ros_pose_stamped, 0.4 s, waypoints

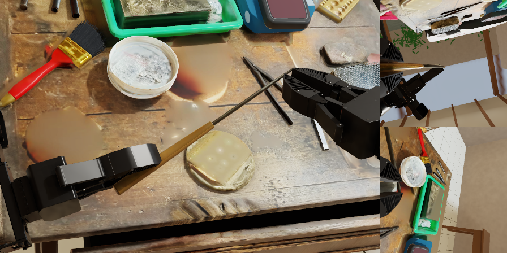R 651 -94 192, 57 73 -38, 77 -63 -4, 14. L 510 61 135, 56 -81 18, -29 2 96, 14. Camera 129 51 730, 60 -4 -80, 21 -96 20
right_pose: {position: {x: 0.6511, y: -0.0942, z: 0.1923}, orientation: {x: -0.755, y: -0.347, z: -0.496, w: 0.254}}
right_gripper: {position: 0.0144}
left_pose: {position: {x: 0.5095, y: 0.0611, z: 0.1348}, orientation: {x: 0.629, y: 0.119, z: 0.310, w: 0.703}}
left_gripper: {position: 0.0139}

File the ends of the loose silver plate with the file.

right_pose: {position: {x: 0.6511, y: -0.0941, z: 0.1924}, orientation: {x: -0.754, y: -0.347, z: -0.496, w: 0.254}}
right_gripper: {position: 0.0083}
left_pose: {position: {x: 0.5149, y: 0.0553, z: 0.1378}, orientation: {x: 0.630, y: 0.114, z: 0.305, w: 0.705}}
left_gripper: {position: 0.0000}
